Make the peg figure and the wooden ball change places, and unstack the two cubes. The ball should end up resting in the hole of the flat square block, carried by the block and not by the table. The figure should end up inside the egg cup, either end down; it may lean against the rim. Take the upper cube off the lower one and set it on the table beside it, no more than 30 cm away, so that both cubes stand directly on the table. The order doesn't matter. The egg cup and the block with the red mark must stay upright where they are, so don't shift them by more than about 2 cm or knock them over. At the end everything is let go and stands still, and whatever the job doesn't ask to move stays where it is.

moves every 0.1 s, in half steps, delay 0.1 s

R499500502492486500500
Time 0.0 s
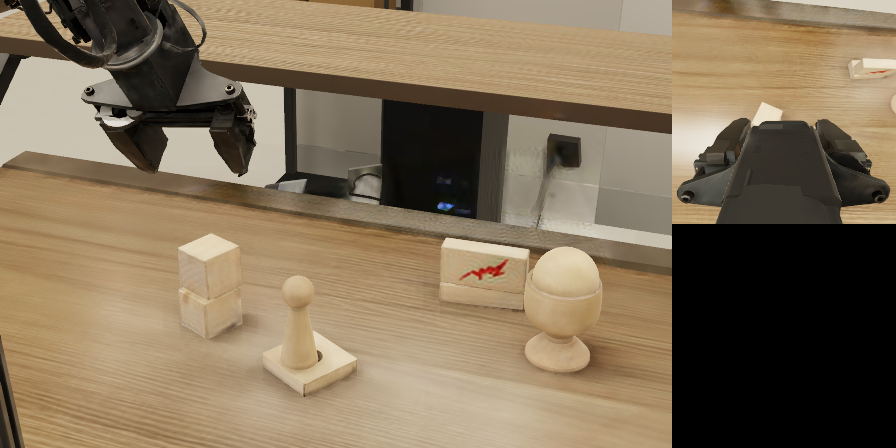C527 R484560398525585547406510531051

R492508506484472500500
R497510505482470499500
R497506510482470499500
R498510508480468499500
R497510510482468499500
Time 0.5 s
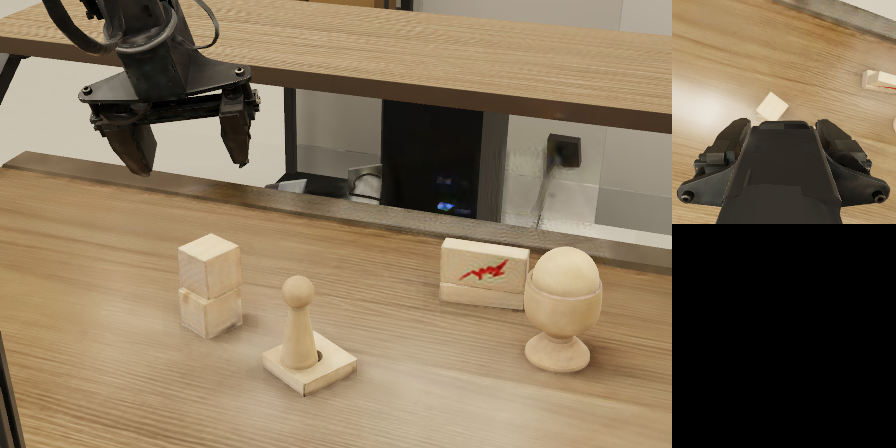C527 R483559398514590541401513505051

R497512510482470499500
R497512510480470499500
R497512510480468499500
R497512510480468499500
R497512510479470501500
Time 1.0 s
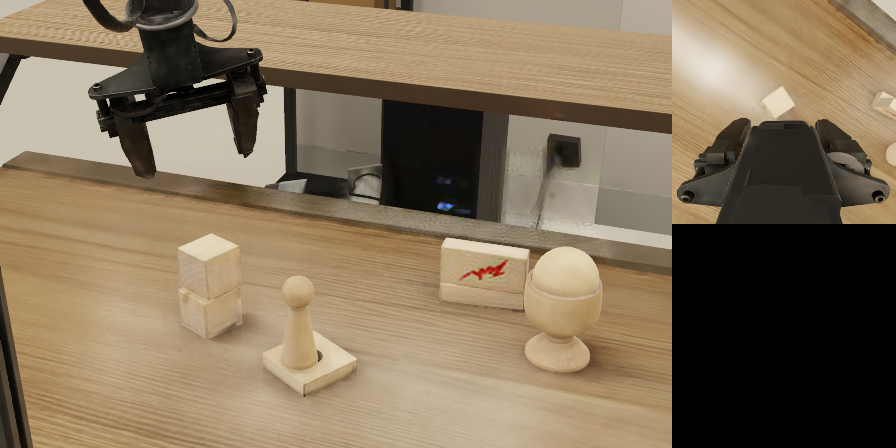C527 R483560399505596528404513474051

R497514510479470501500
R497514510480468499500
R496514509482468499500
R494514509482468499500
R496514507480468499500
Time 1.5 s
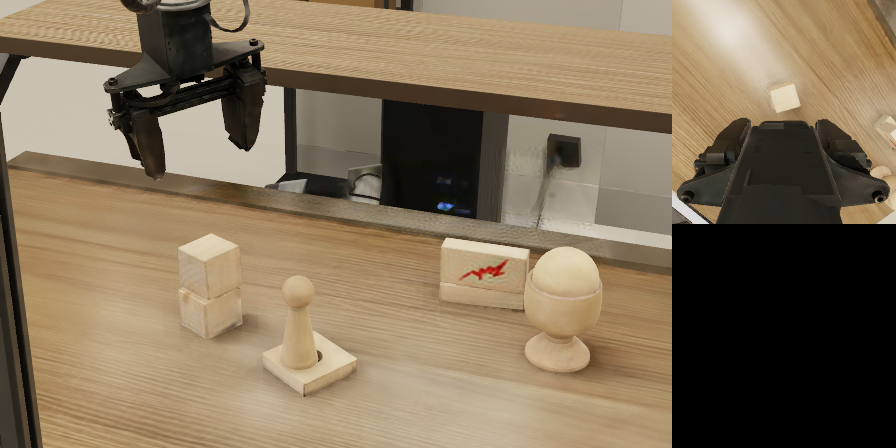C527 R483560401500599513416507447051

R496514507479470501500
R496514509479468501500
R494524513485478500500
R495532519492488500500
R496542515496494501500
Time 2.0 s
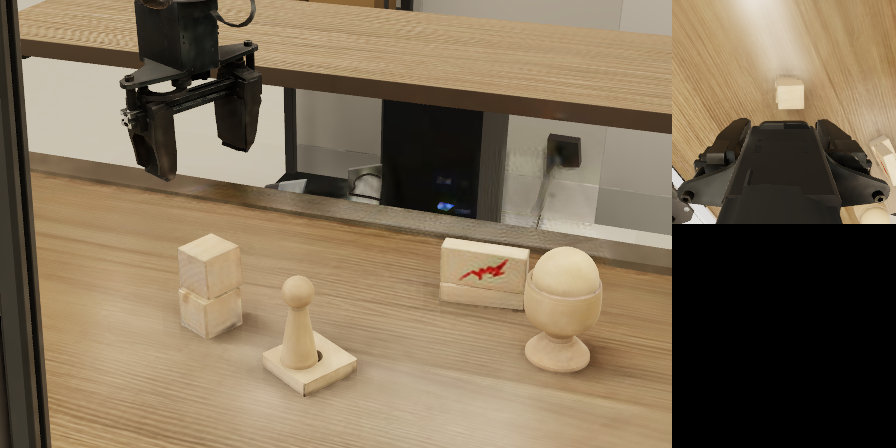C527 R483561402499600500429499429051

R495542511
R494538509
R494534507
R495530505
R496528501
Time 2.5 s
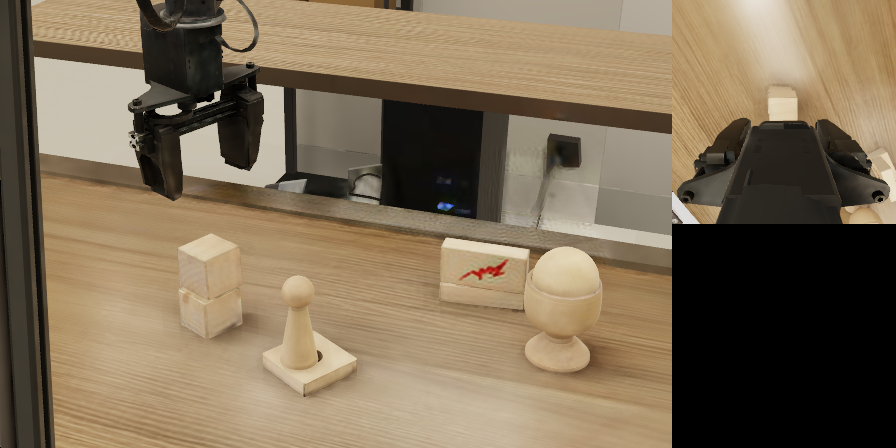C527 R483566405499600500431499428051

R496530501
R494530500
R494532500
R494526500
R494520500
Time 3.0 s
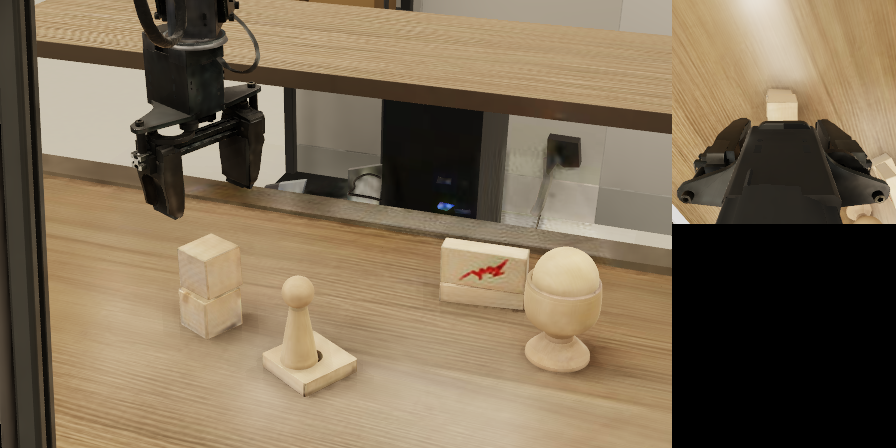C527 R483570405499600500431499428051

R496516501
R494516500
R494516500
R494516500
R496512499
R498506499
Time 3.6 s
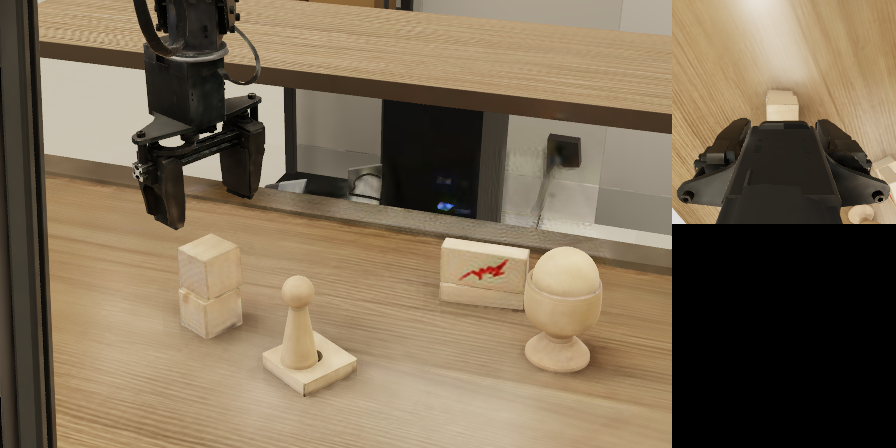C527 R483572405499600499431498428051

hold
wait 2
R502518501
R504534501
R502544499498498499500
R502546499
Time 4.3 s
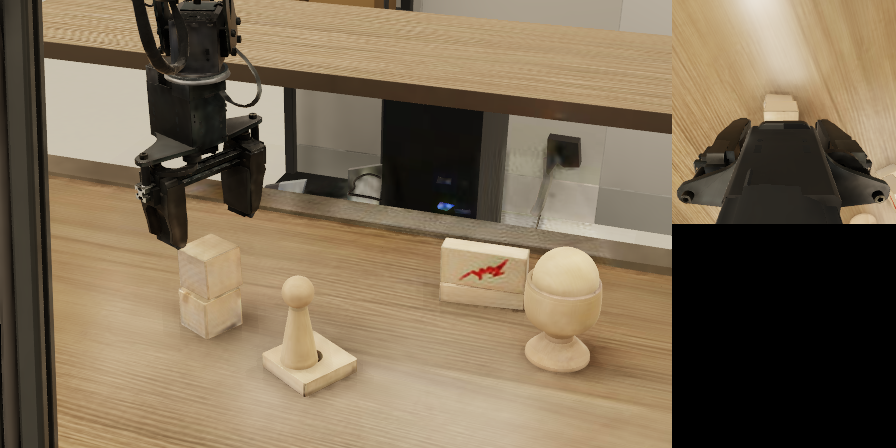C527 R483576406499600499431499427051

R500536500
R501528498
R500514500500500500460
R499504498498500499460
R500500500500500500463
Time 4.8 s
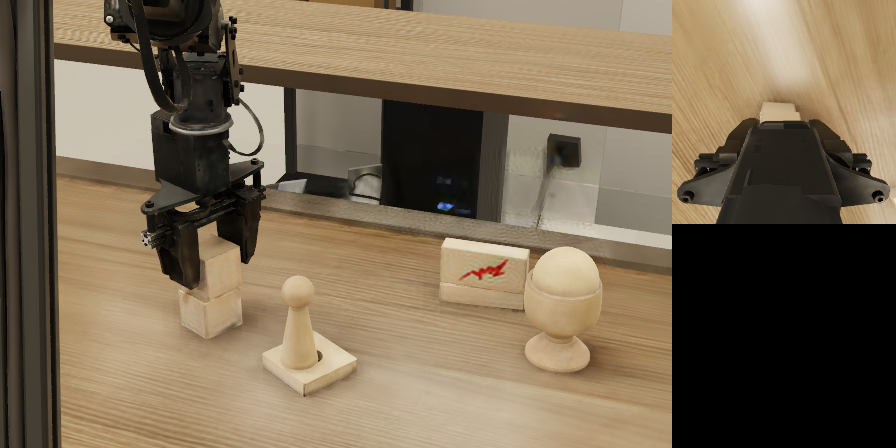C527 R483583406499600498432498427034

R500500500500500500471
R500498500500500500471
R500500500500500500471
R501488504
R500476508
R482464512
R467456514
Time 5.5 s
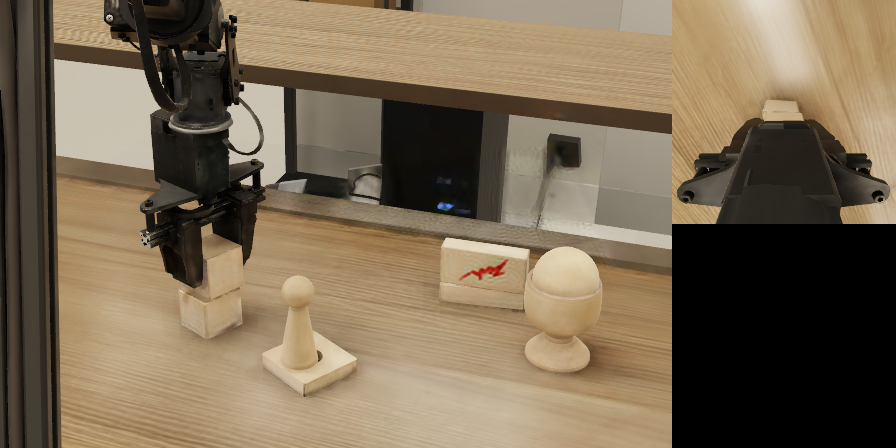C527 R483582405499600496432497427030

R451472520
R434490524
R443514518
R458534512
R475530508
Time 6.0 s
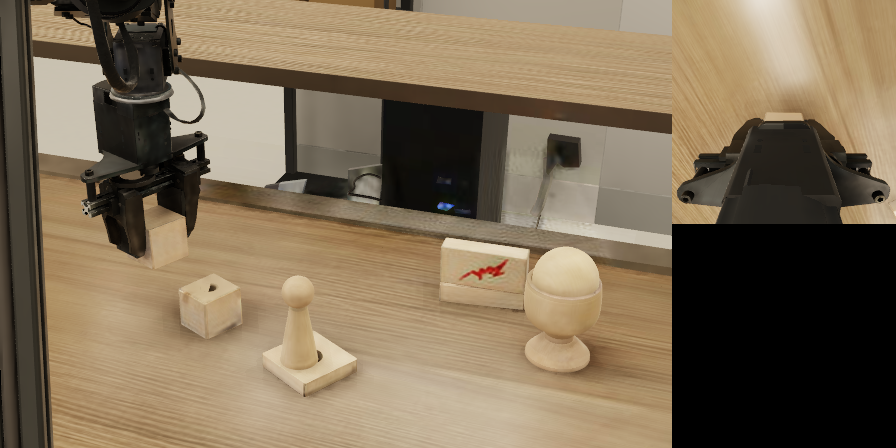C527 R473581409499600496432497427030

R488526505
R495522505
R497522503
R497518503
R498514501
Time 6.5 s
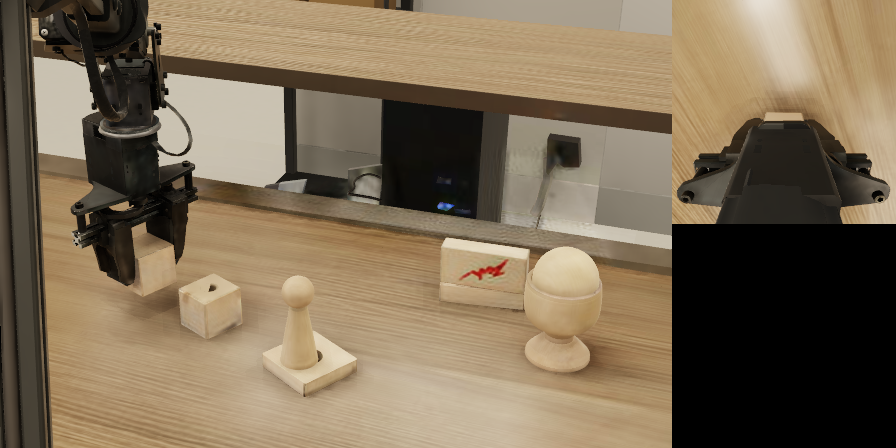C527 R471586411499600498433498426030

R496510499
R496510499
R496512501
R498516499
R498512499
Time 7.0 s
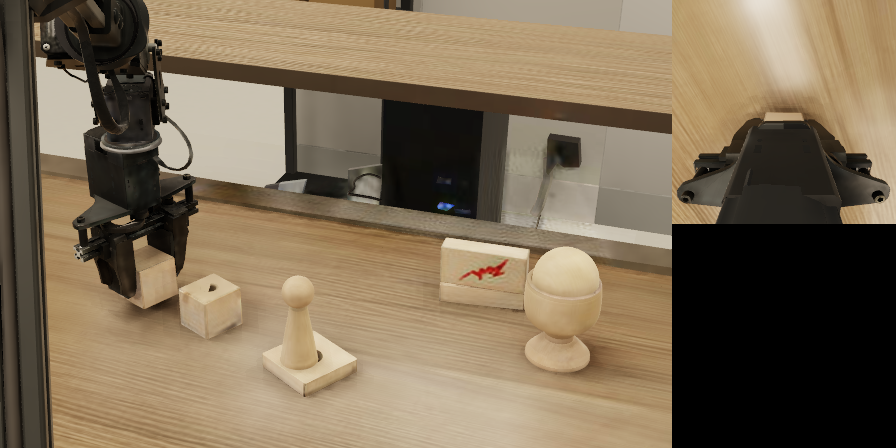C527 R471589412499600499433498426030

R498506499
hold
hold
hold
R498500501500502500514
R498500499500502500510
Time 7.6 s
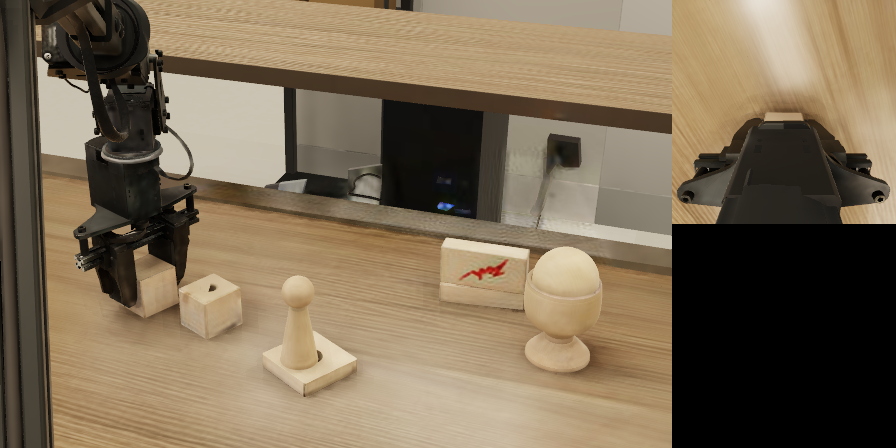C527 R471591411499600498432498426030

R498500499500500500507
hold
hold
hold
R499488504500500500512
R500478508500500500512
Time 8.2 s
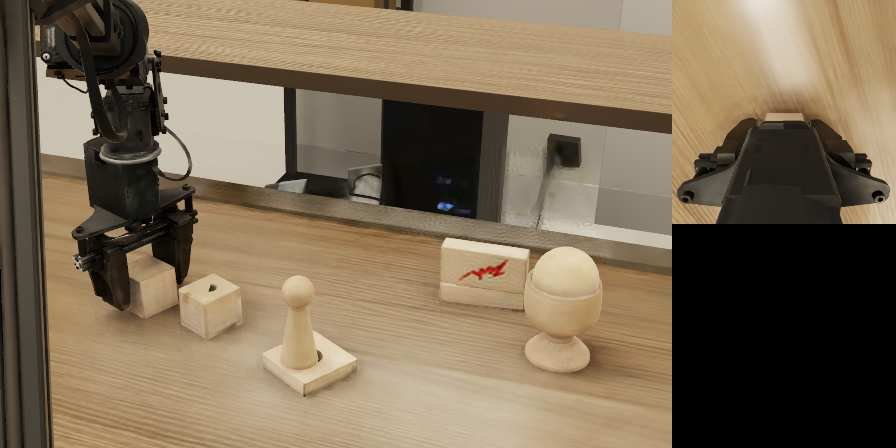C527 R470591411499600498432498427042

R500454506500504500507
R499434502500510500500
R514416493502522501500
R526402486504530499500
R542420474504530499500
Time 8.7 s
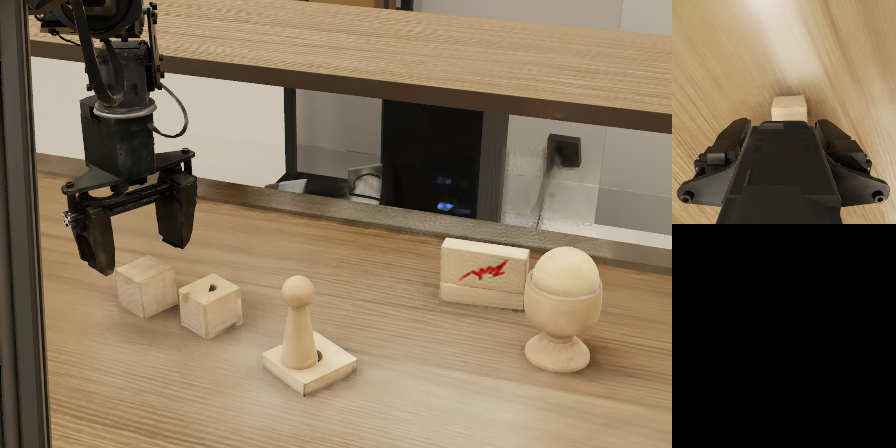C527 R470580409499600494425495434050

R554444467504528499500
R554458469502526499500
R560474460498526499500
R564484453498526499500
R561488456498524499500
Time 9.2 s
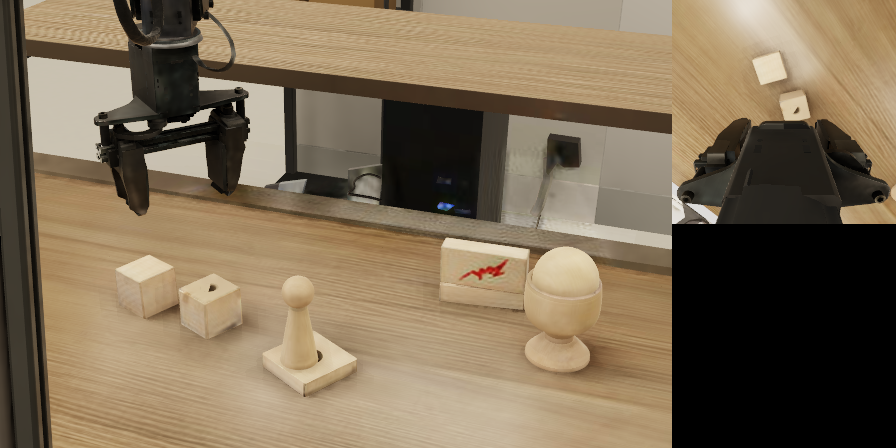C527 R481569403498600498412497452050

R561492458501526498500
R557496457501526498500
R551496464502522501500
R540496475502516499500
R530506481501514498500
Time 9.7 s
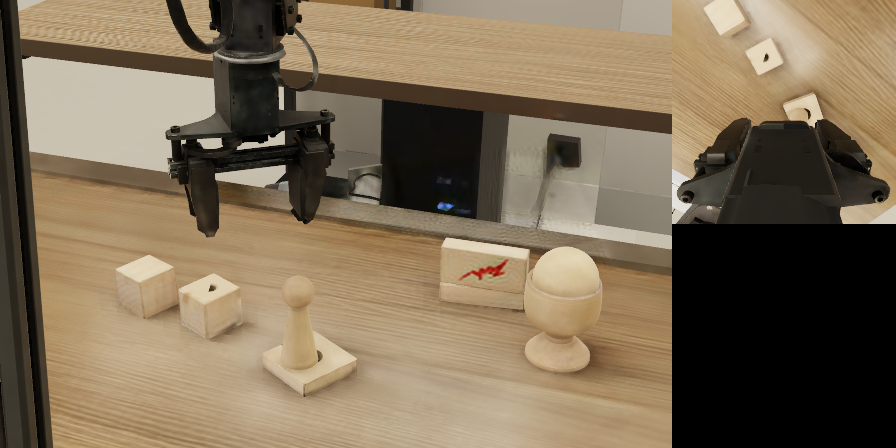C527 R493568393497600498405497470050

R523512483501512498500
R523514483500512500500
R521512485500510500500
R517506490501508498500
R510508492
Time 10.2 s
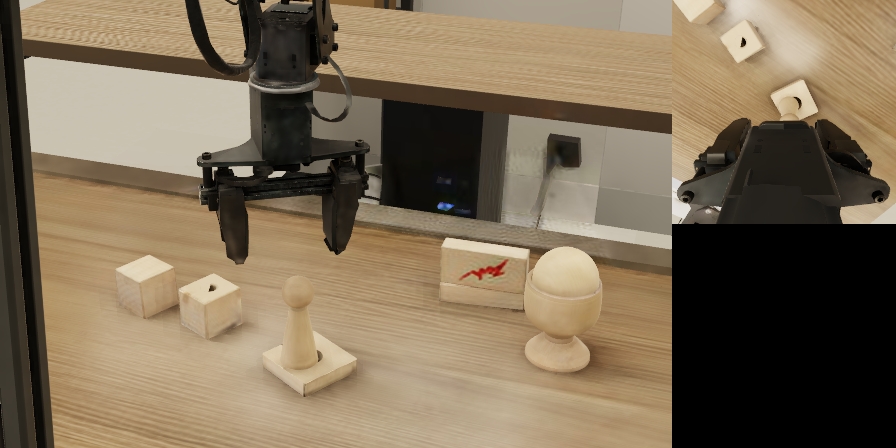C527 R498572390497600498402497478050

R505510495
R505512497
R505512497
R505510495
R505504497
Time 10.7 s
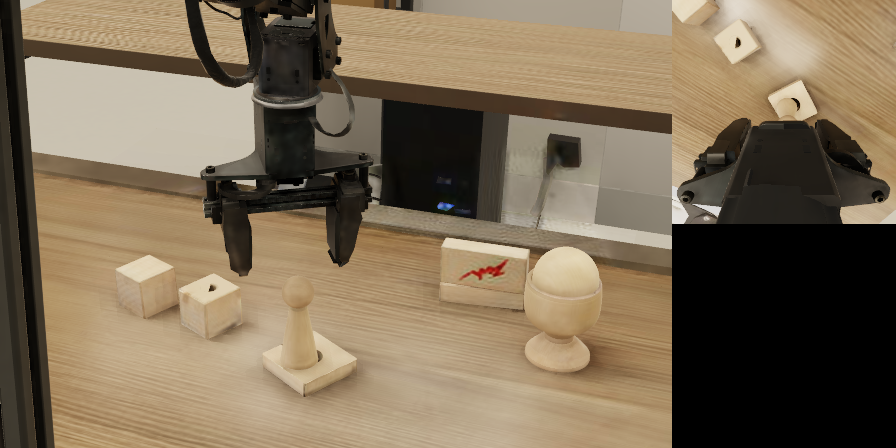C527 R498573390498600499402497479050

R504500499
R505500497
R505500497
R505500497
R504500499
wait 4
R502520499500500500486
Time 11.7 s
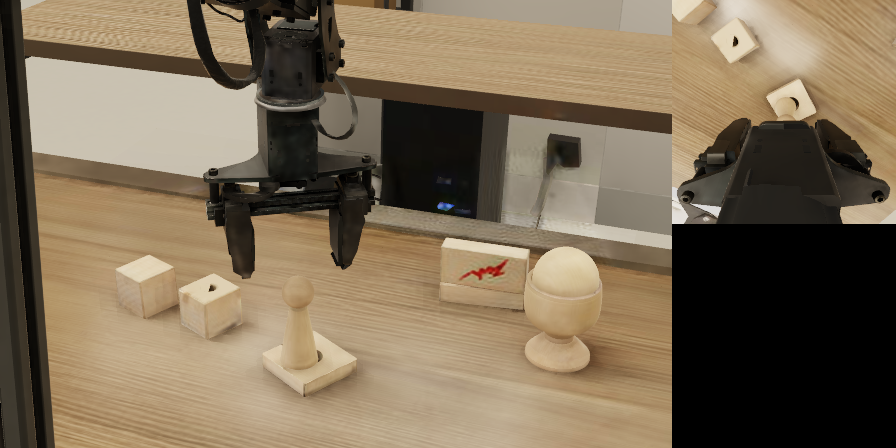C527 R498574390498600499402497480050

R505538497500500500486
R503542497498500501492
R501538498
R500520500498498499463
R499508498498498499463
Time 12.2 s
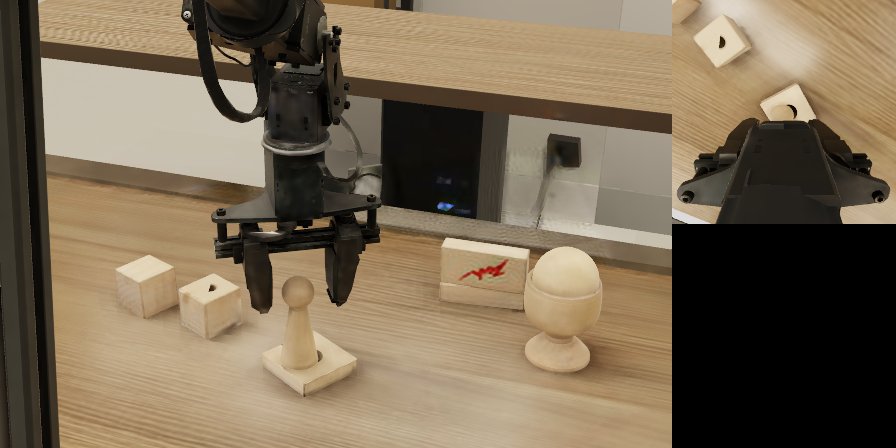C527 R499580390498600500402498481030

R498504499500498500478
R498502499500498500482
R500502500500498500482
R498502499500498500482
R501492504
R502482507
R516468508500502500490
R530460506498504501490
R555468510502506501490
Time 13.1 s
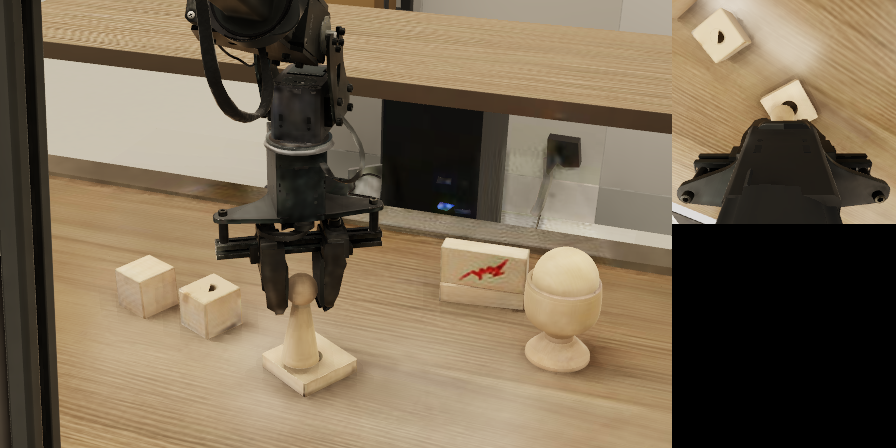C527 R500579389497600498402497482019

R572484511502508501490
R552494508500508500490
R544506505498506499490
R542512507498504499490
R542512507
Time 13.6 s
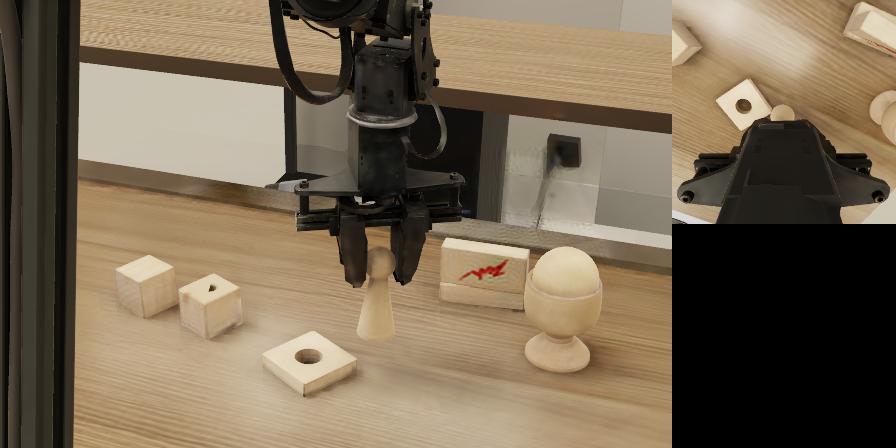C527 R512577391498600499401497488019

R532508504499504502490
R519508505
R514514504
R510516503500500500490
R509512504
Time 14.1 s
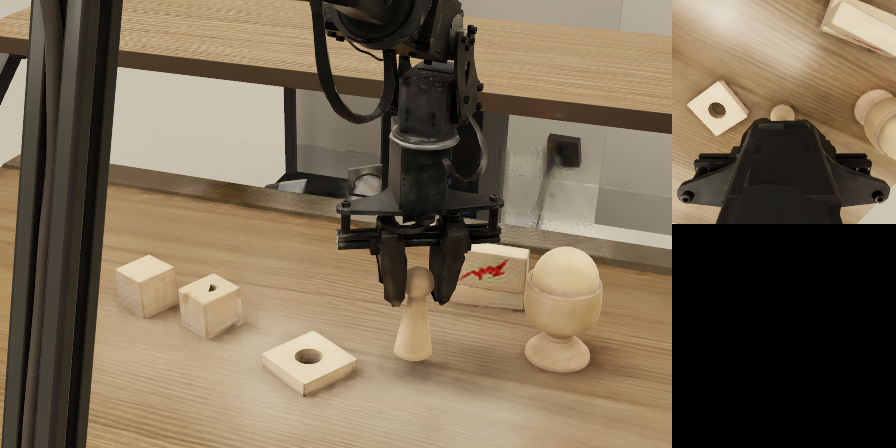C527 R518581391497600498401497490019

R507510504500502500490
R505510503
R503510503
R503512503
R501508502
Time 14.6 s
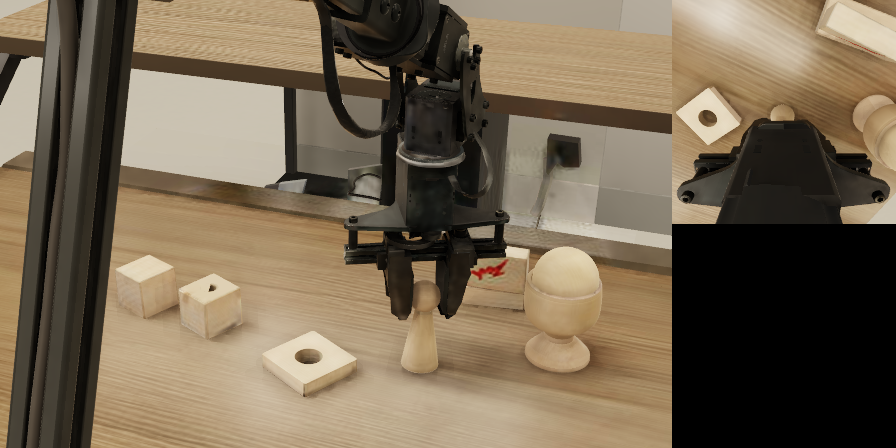C527 R519583392497600499400497491019

R503504503
R504504501
R503502503
R503502503
R503502503
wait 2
R500502500500500500514
R500502500500500500511
R500502500500500500509
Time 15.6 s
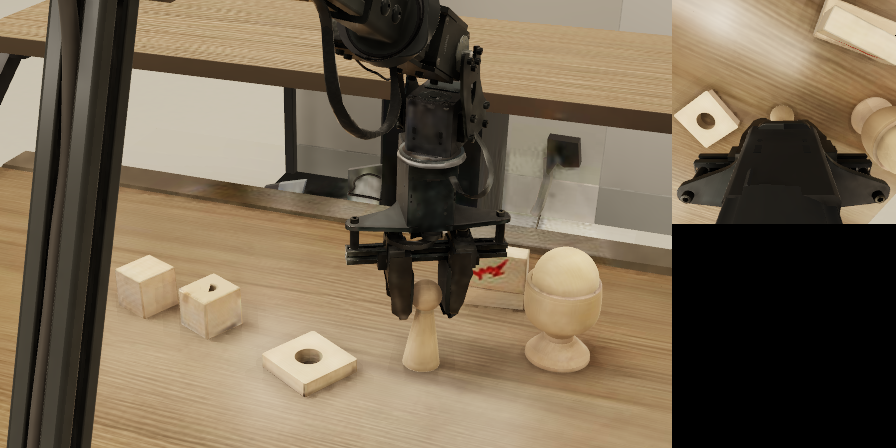C527 R519584392498600499400497491025

R500494500
R500494500
R499494502
R500484506500498500522
R502478507500500500522
R501458504500500500512
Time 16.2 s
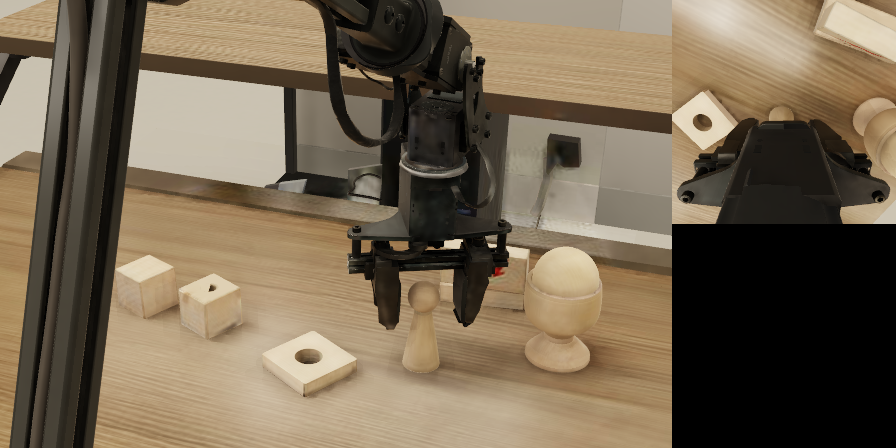C527 R520585392497600498400497491044

R501436502
R516422502
R532418502
R554438500
R568458500
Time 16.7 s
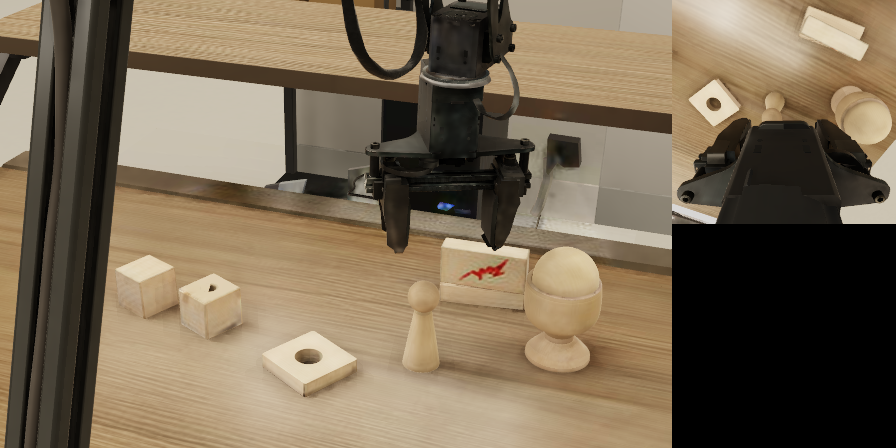C527 R523570393497600498401496491050

R552478497
R549498496
R550506497
R550506499
R536504497
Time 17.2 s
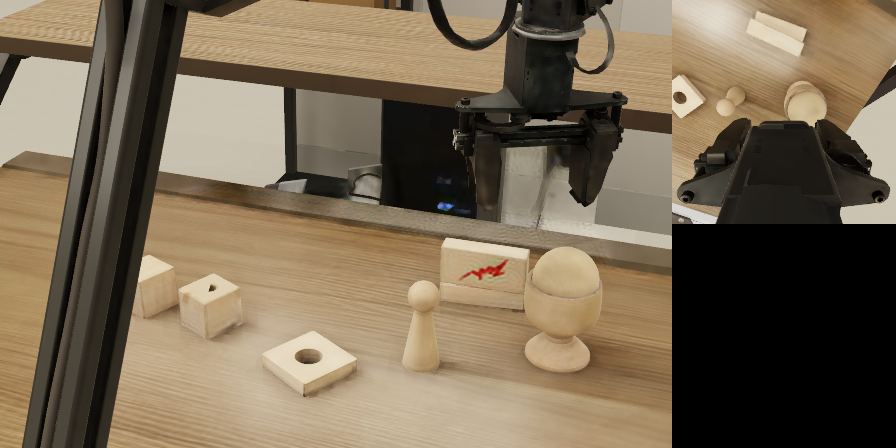C527 R537565394498600500400498491050

R519514497
R511520499
R511522499
R511518499
R508510500
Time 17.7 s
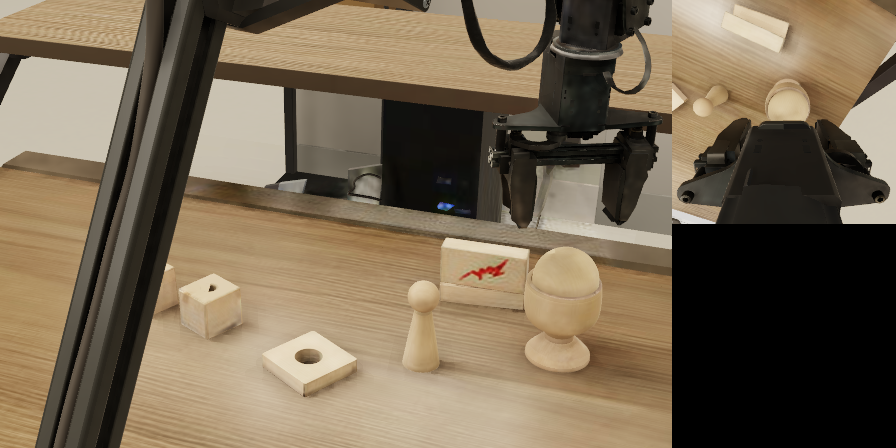C527 R541568393497600499400497492050

R504512499
R502516501
R500518500
R500518500
R501512498
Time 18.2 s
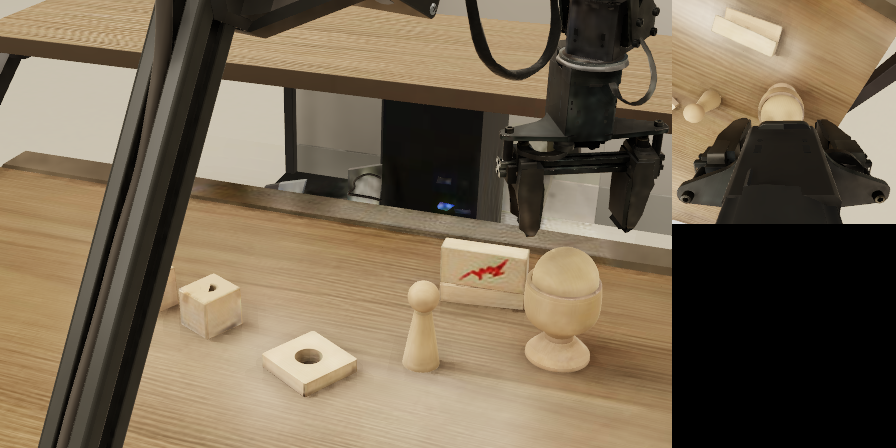C527 R542569394499600501400499492050

R499510498
R499506498
R499506498
R499506496
R499506498
hold
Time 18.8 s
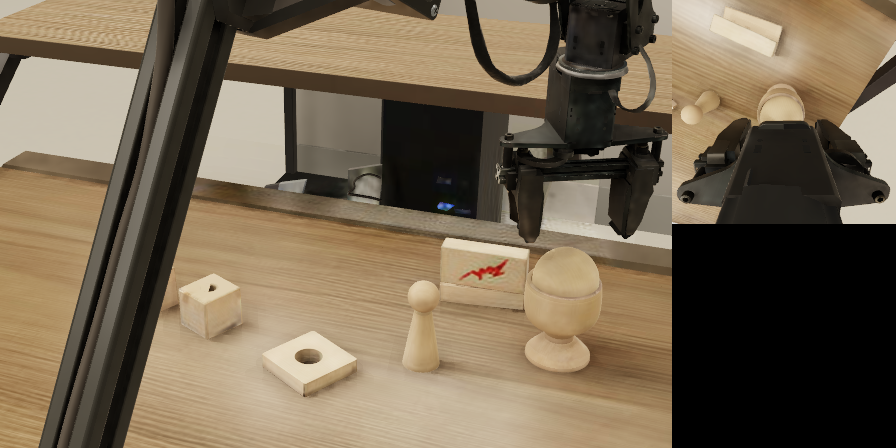C527 R542570394498600500400498491050

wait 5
R499512502
R499522504
R498526501
R496520501
R496512501
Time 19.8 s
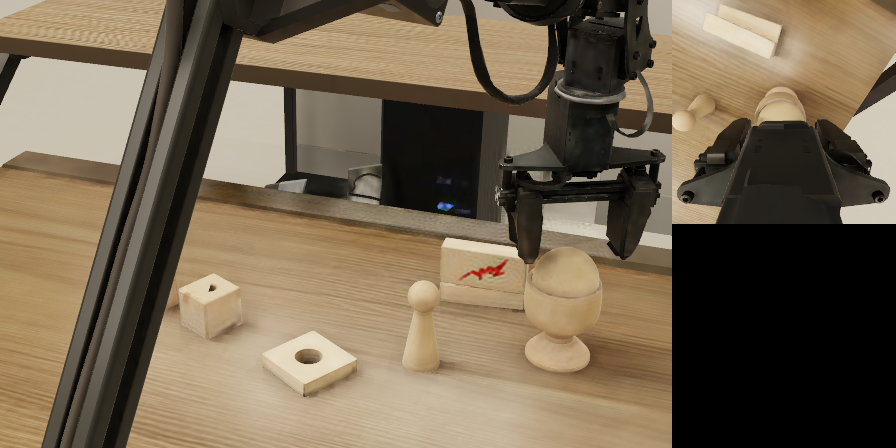C527 R542574394498600500400498491050

R498510501
R499514502
R500516500
R498516499
R498510499
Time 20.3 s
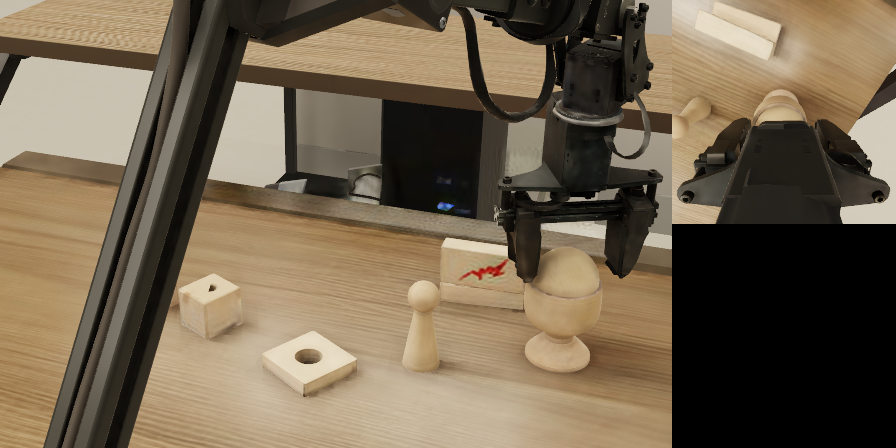C527 R543578394498600500400498491050

R498504501498500499460
R498500501498500499460
R499500502500500500460
R498500499499500502460
R498500499499502502460
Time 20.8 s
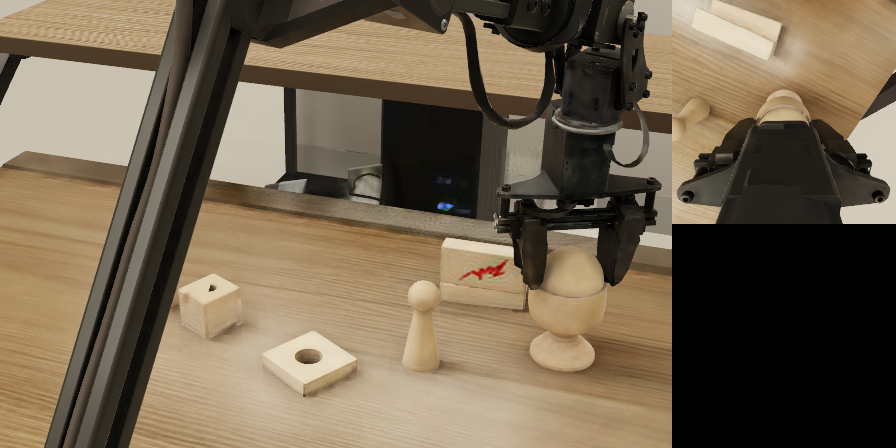C527 R542579394498600500400498491041

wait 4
R503488503
R505478505
R495456503
R489430503
R461444500
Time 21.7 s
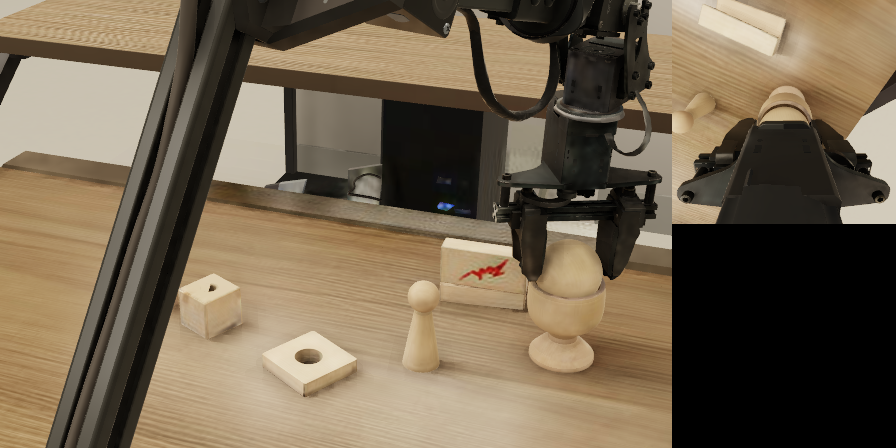C527 R542576393495600496401495491041

R439462496505500495490
R422472496
R449484499
R449488499
R436494498
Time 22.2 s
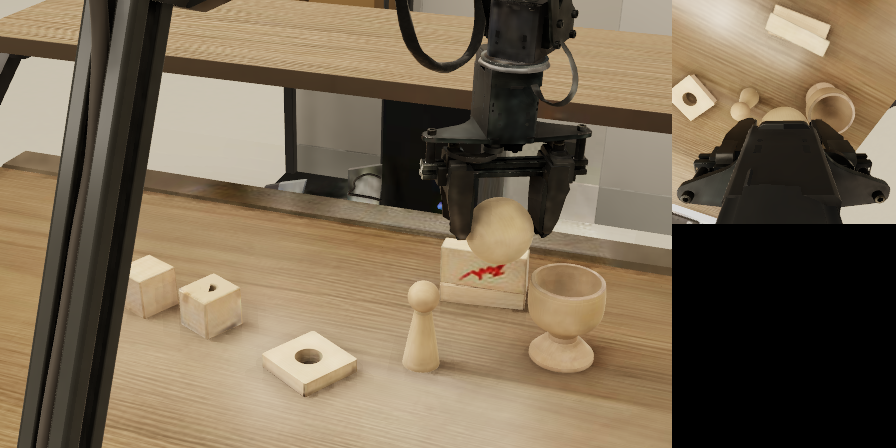C527 R530570393496600498400496491041

R428494491
R446492500
R447498498
R437508496
R426512491
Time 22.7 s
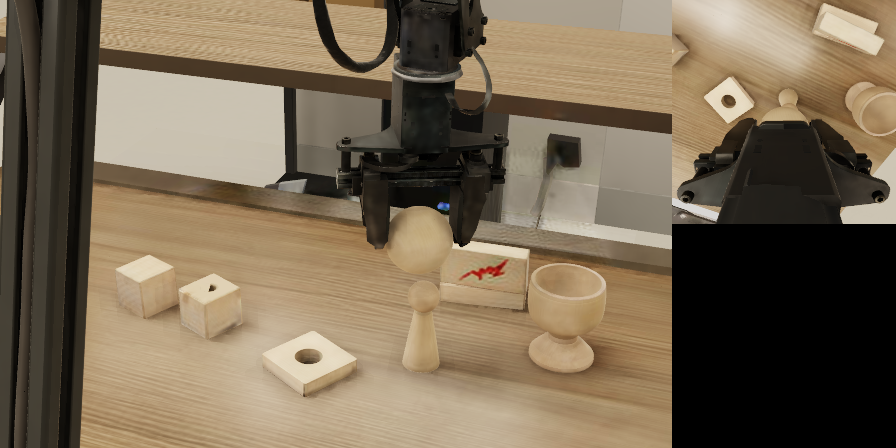C527 R516571391497600498400496492041

R449504497
R461516498
R461532498
R460534494
R466526497
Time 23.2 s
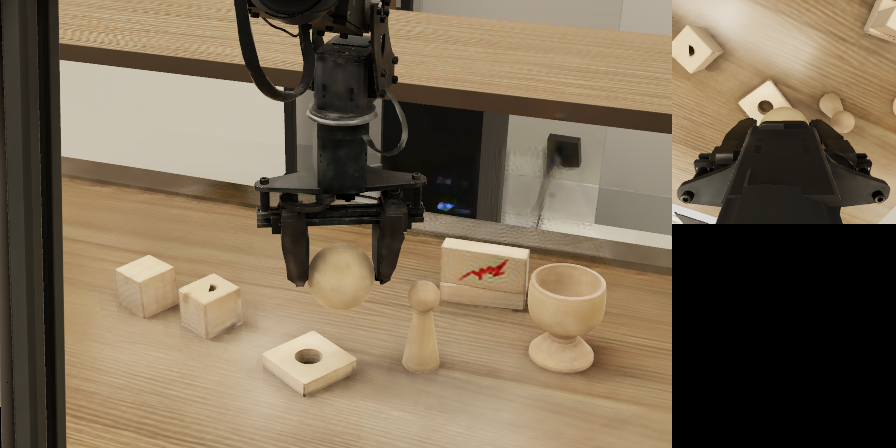C527 R505577390497600498400497492041

R480524499
R490524499
R494520500
R494518500
R496514501
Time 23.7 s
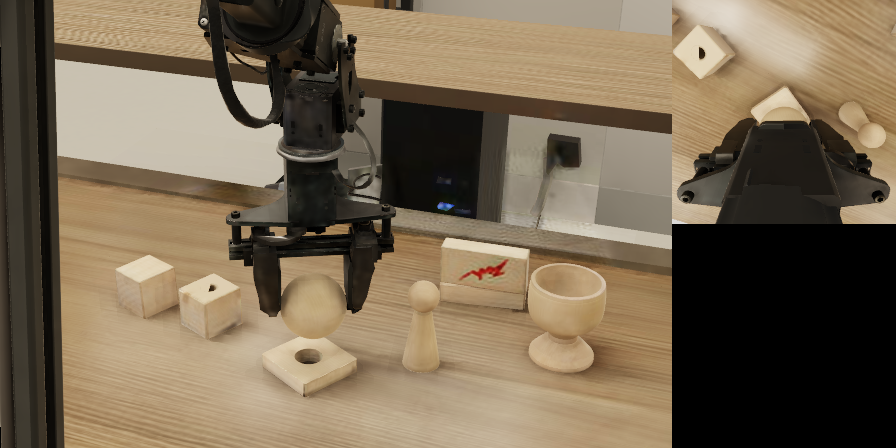C527 R501582391498600500400498491041

R496514499
R498514499
R498514499
R496512499
R496506499
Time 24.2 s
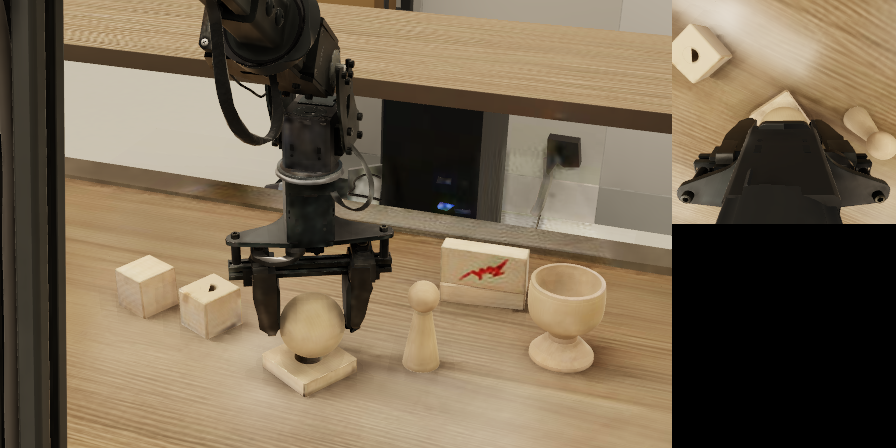C527 R501585391498600500400498491041

hold
hold
hold
R498502499500500500514
R498502501500500500511
R500502500500500500509
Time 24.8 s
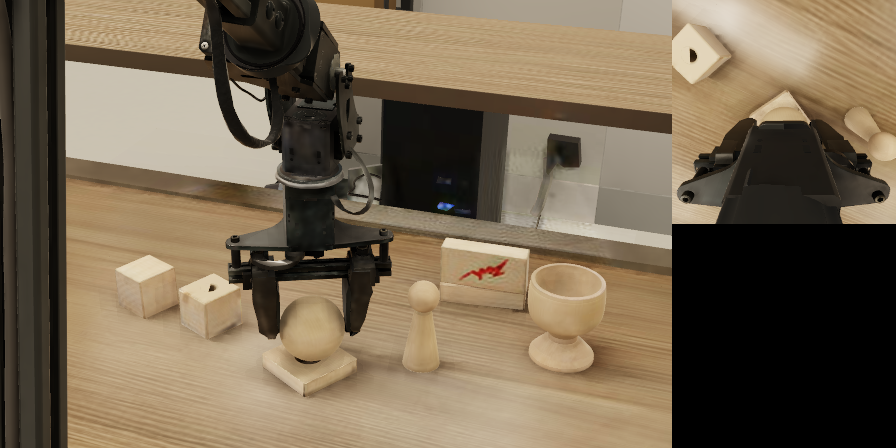C527 R501586391498600500400498491045

hold
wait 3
R501488502
R504476507
R502452507
R503430505
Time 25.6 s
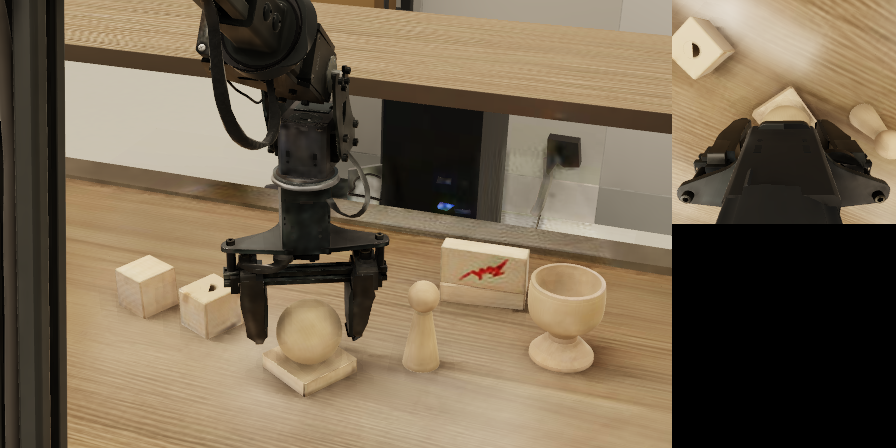C527 R500585389497600497400497491050

R529426508
R551428509506500500500
R565454505
R569474504
R558486501
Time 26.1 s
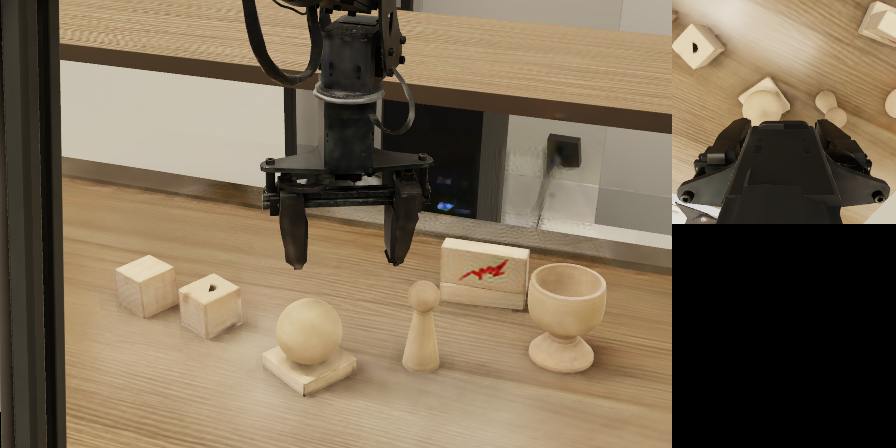C527 R508573391497600498401497490050

R545498502
R535510499
R529510501
R526506503
R522504504
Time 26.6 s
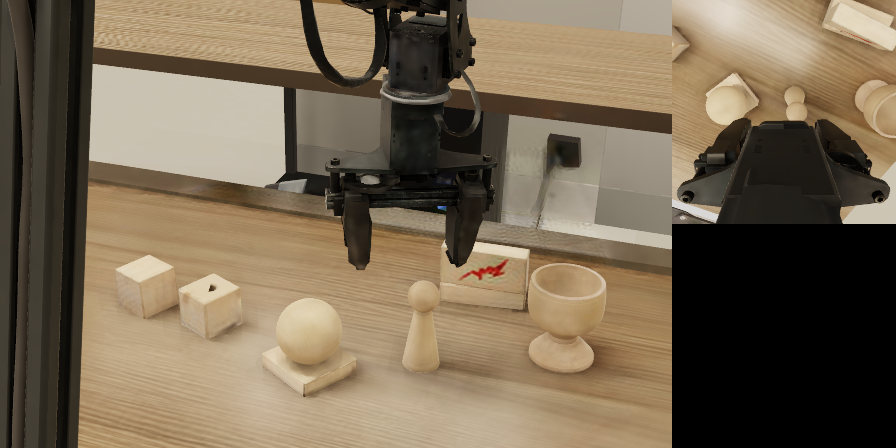C527 R517573390496600497400496491050

R514506504
R507508504
R505510503
R504512501
R504508501
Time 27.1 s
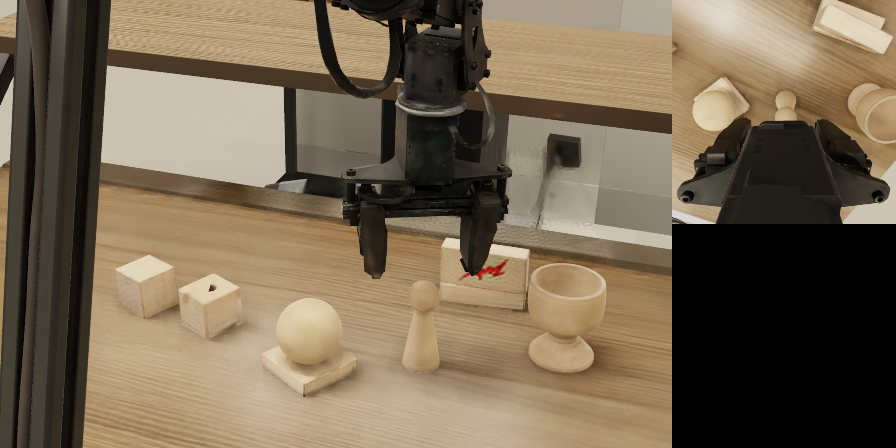C527 R519575391497600499400497492050

R503502503
R504500501
hold
R504498501
R504498501
hold
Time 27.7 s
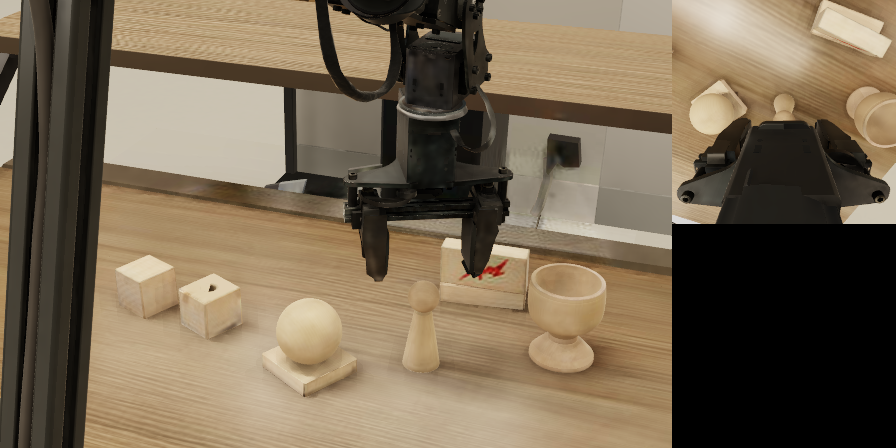C527 R519576392497600499400497491050

hold
hold
hold
R498520501500500500486
R497540503500500500486
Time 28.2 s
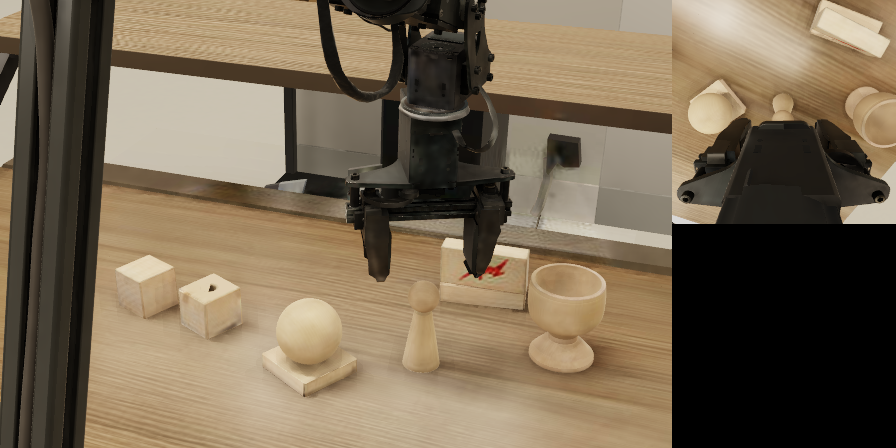C527 R519576392498600500400498491047

R494544498498500499492
R495538497
R494520498498500501463
R496508499498500501463
R496502499500502500478
